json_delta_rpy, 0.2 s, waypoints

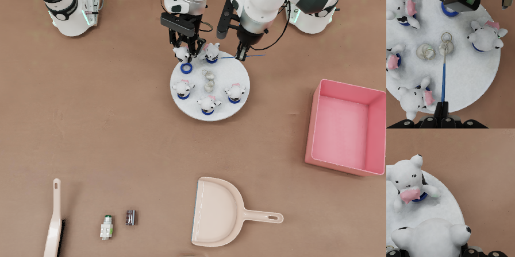R 272 -26 155, 43 -20 -88, -51 -86 -6, 53. L 332 163 247, -3 -12 -99, -96 29 0, 3. Camera 871 32 1047, -34 -2 -94, 0 100 -2

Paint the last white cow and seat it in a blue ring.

{"right": {"position": {"x": 3.3, "y": 7.1, "z": -31.7}, "rotation": {"roll": 0.7, "pitch": -1.4, "yaw": 0.0}, "grip": 0.15}, "left": {"position": {"x": -3.2, "y": 7.0, "z": 5.0}, "rotation": {"roll": -0.1, "pitch": 0.0, "yaw": -0.6}, "grip": 0.00}}
